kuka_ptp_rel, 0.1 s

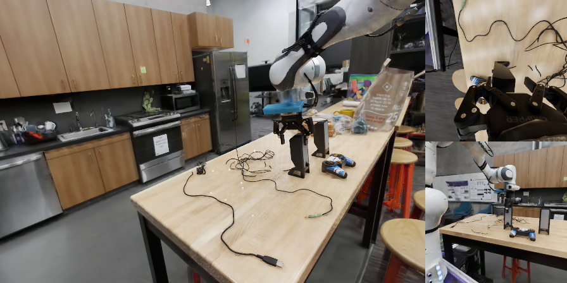R joints 5 7 -17 -117 -1 119 67, 530 -118 121, -13 -2 -99, 97 20 -13, 88. Camera 62 558 399, 80 -52 -30, -56 -82 -8

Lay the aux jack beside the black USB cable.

PTP_REL {A1 0.02, A2 -0.17, A3 0.00, A4 0.16, A5 -0.07, A6 -0.35, A7 0.06}
